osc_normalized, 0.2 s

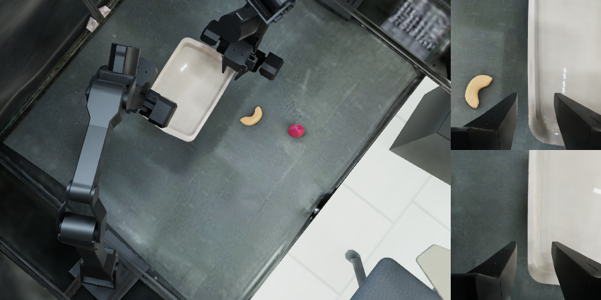R -176 -90 153, 0 25 -97, 99 15 4, 27. L -56 81 153, 6 -61 -79, -99 -15 5, 28. Camera 133 -168 1410, -7 8 -99, 78 63 0

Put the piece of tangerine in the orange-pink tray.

[0.277, -0.004, 0.078, 0.088, 0.008, -0.109, 0.09, 0.227, -0.027, -0.043, 0.092, -0.038, -0.252, 0.16]
